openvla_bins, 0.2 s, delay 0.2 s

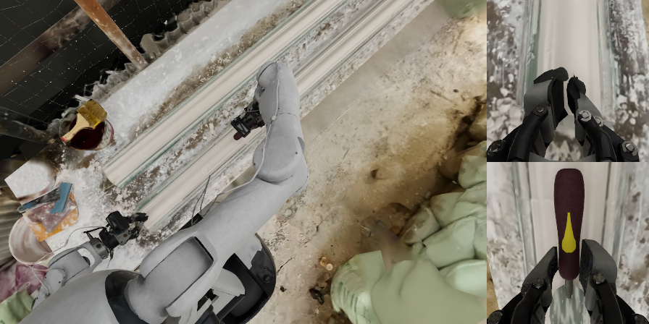R 24 -146 847, -30 41 86, -67 -73 11, 23. L -371 207 794, 61 -46 65, 67 73 -10, 0. Camera 859, 0 -14 -99

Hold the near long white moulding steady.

128 128 127 128 128 130 107 128 128 128 128 128 128 0
